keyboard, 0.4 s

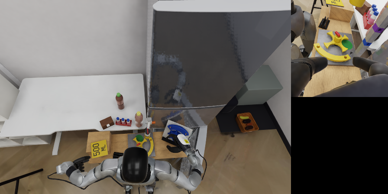R 191 1173 338, -84 53 12, -2 -25 97, 46, tips -18 93 191, -20 152 199, -18 100 111, -38 101 108, -57 105 101. L -397 1257 235, 68 38 63, -38 92 -14, 38, tips 10 93 193, 12 148 197, 12 102 112, 31 108 109, 50 113 101. Camera 1278, 2 85 53, 100 -2 0

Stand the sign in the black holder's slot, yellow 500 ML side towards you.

R> z8 L> d9 f7 w4 i2 q10 l7 x2
